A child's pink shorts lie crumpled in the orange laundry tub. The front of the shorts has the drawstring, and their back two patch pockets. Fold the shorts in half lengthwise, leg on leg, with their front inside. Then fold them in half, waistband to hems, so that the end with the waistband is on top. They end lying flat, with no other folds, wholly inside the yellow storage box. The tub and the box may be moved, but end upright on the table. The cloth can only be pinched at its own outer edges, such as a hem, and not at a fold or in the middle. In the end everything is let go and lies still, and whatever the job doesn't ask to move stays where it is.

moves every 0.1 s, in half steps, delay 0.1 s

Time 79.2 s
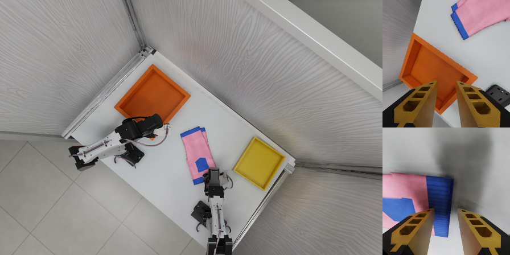C584 R522813202496600509533510406039 L454765277528593523489527405029

R498502499500500500460
R500502493498500499485
R503504492497500498488
R503504492497500498488
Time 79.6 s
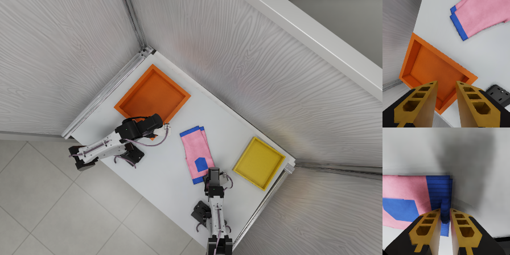C584 R522813203494599510533512406012 L454765277528593523489527405029

R505504494497500498488
R504502495
R504502495
R504502495
R502502497
R502502497
R504502495
R502502497
R502502497
R502502497
R502502497
R502502497
R502502497
R502502497
R507490500500494497490
R510478503500488497490
R518452513504476495490
R524426528508466496490
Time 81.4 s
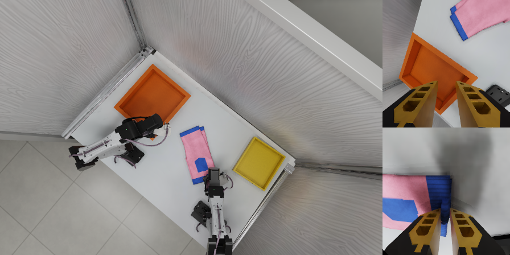C584 R522813201495600506535508407012 L454765277528593523489527405029

R534396552519456494490
R538374574532446494490
R540368578536440491490
R542372572534438490490
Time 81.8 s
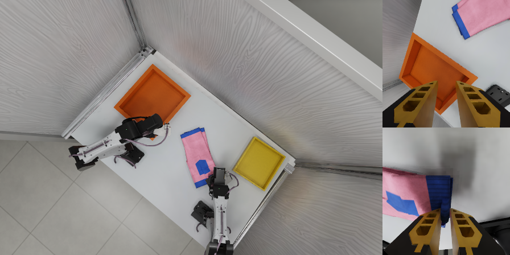C584 R527802202495600502552504414012 L454765277528593523489527405029

R543378566534438490490
R544380562535438489490
R542386558537438487490
R539388555537436487490
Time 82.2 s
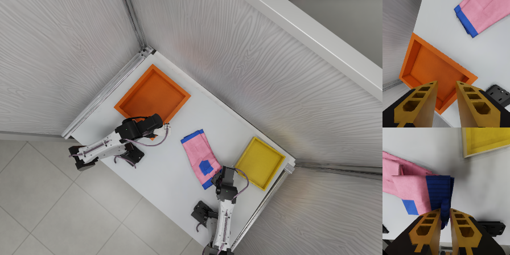C584 R534787207497600509572508431012 L454765277528593523489527405029

R538388553538438485490
R538390550539438484490
R536392549540440482490
R536394546540440482490
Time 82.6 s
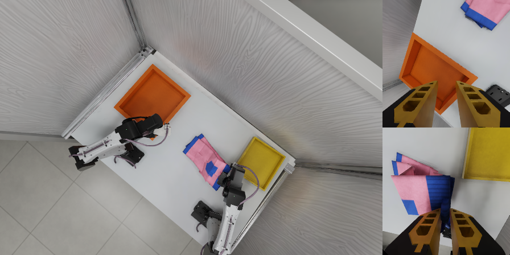C584 R541776212500598519588509454012 L454765277528593523489527405029

R537394544540442479490
R535394543539442477490
R535394540537444473490
R536396539535444469490
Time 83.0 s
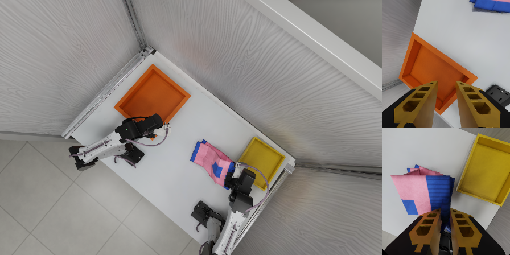C584 R548765216502595531597505477012 L454765277528593523489527405029

R537396537534446467490
R535398533533446465490
R533398529531448464490
R532398528531448461490
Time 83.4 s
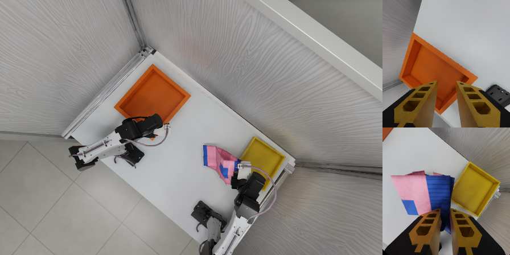C584 R555755219507591541600492500012 L454765277528593523489527405029

R533398526532450459490
R534398525531452458490
R534396525530452455490
R536394526531454454490
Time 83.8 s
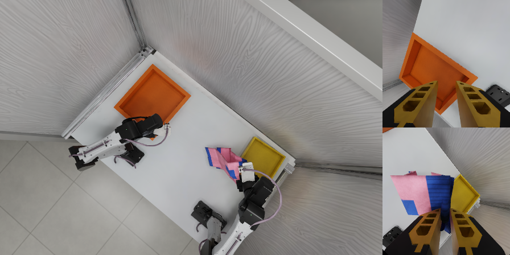C584 R562747220512586550595475519012 L454765277528593523489527405029

R537396524531454451490
R540396524532456449490
R547396524530458448490
R551394525530460448490
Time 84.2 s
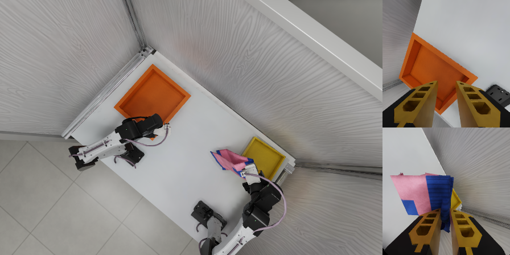C584 R570738223520578560583455532012 L454765277528593523489527405029

R559400528529466450490
R562406530528470451490
R543418526524476463490
R544422527520480465490
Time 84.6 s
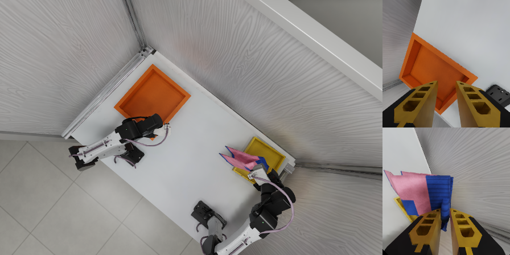C584 R582732226527568568568436536012 L454765277528593523489527405029

R554420532521484464490
R547422527521486468490
R548428525517488470490
R555424530518490469490
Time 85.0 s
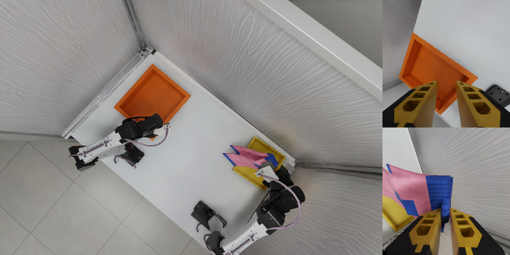C584 R591729230531562572559428537012 L454765277528593523489527405029

R547422527520492470490
R545430523517492473490
R544430522516492475490
R545426523516494475490
